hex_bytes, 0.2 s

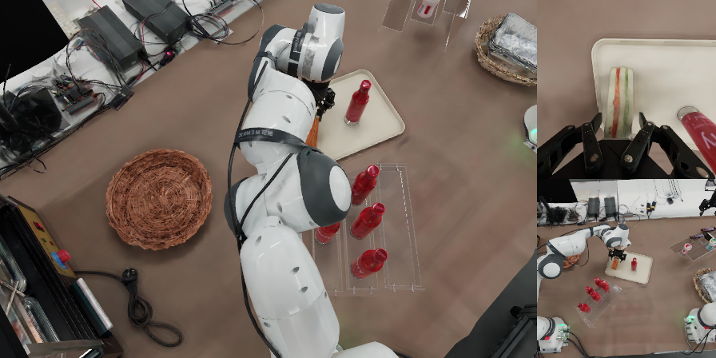R 123 948 576, -7 96 -26, 89 18 43, 72. Camera 1018, 0 92 38, 100 0 0

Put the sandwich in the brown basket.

8038018048107FB7FB9F8
